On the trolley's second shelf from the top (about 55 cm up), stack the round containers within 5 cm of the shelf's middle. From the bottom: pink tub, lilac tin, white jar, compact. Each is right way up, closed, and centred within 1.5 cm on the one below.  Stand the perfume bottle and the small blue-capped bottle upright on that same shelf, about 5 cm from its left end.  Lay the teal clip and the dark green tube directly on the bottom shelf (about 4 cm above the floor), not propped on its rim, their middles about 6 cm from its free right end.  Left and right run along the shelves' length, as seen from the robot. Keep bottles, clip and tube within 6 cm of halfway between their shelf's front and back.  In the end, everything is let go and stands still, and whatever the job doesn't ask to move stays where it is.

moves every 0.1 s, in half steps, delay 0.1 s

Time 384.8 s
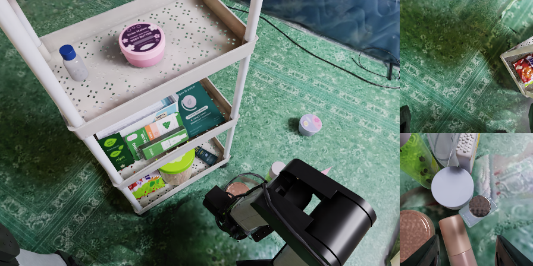C560 R549706304547580536553507416046 L392616325499589545600498506098

R559528483485496477500
R555526483485496479500
R551524482485496481500
R549526480485496481500
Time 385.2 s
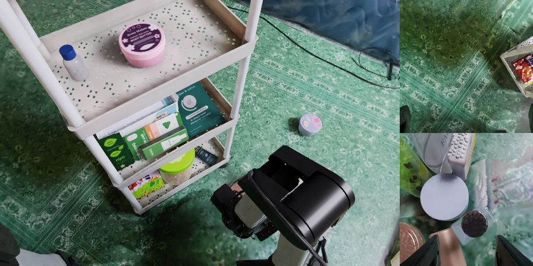C560 R553710305549579536553505415046 L392616325499589545600498506098

R547526478485496483500
R547526476485496483500
R545522474485496483500
R544518470483496483500
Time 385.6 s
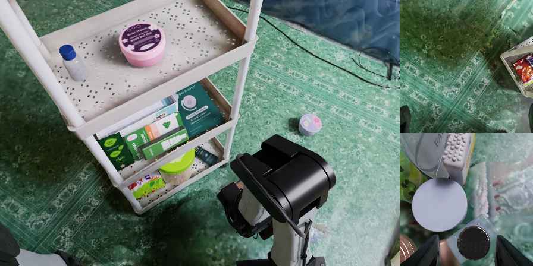C560 R556715306550579536553505415046 L392616325499589545600498506098

R538510470485496485500
R531506472487496485500
R517502481490498492500
R504502490496498498500
